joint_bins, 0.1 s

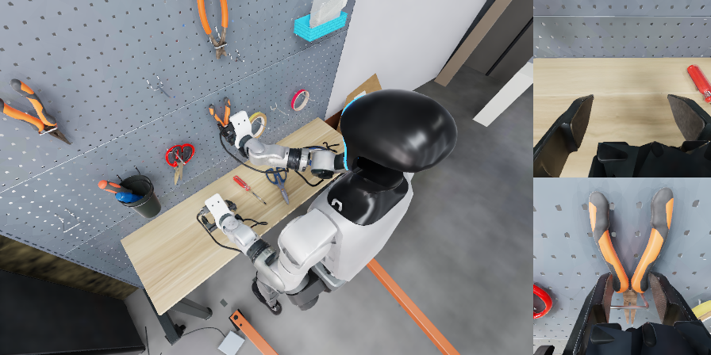R joints -63 7 30 40 23 3 -40, 456 42 290, 100 5 1, 5 -100 2, 39. L joints -8 10 8 0 -5 29 -6, 325 204 85, 85 2 -53, 2 -100 0, 82. Camera -74 287 835, 44 -34 -83, -61 -79 0

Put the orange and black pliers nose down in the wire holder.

126 131 128 133 128 126 126 0 128 128 128 128 128 128 128 255
